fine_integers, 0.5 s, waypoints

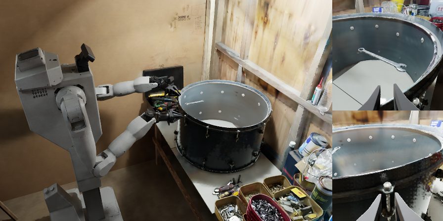R 647 -144 385, 98 -15 -12, -16 -99 -4, 16. L 730 72 413, 54 -82 -18, -84 -54 -1, 17. Base. Camera -27 -1555 1500, 31 76 -56, 93 -38 0
64739,-14352,38485,22907,-2179,20261,1599,73049,7174,41292,17850,-9848,14969,1655,0,0,0

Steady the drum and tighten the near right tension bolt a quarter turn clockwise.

65016,-20213,38041,24689,2024,21944,1636,73026,7167,40817,18107,-9863,14778,1575,-1,-2,-2
